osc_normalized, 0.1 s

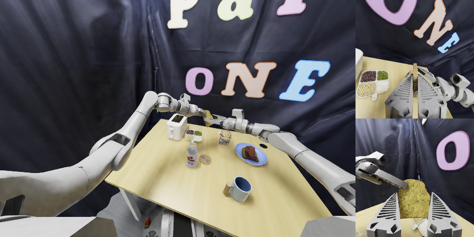R 534 -208 294, 69 72 -11, 71 -70 -14, 107. L 531 -162 323, 45 -78 -44, -51 -63 59, 13. Base. Camera -119 25 660, 87 0 -50, 0 -100 0

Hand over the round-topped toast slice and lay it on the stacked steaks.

[-0.002, 0.002, -0.005, 0.000, 0.000, 0.000, -0.72, 0.000, 0.000, 0.000, 0.000, 0.000, 0.000, 0.81, 0.000, 0.000, 0.000]
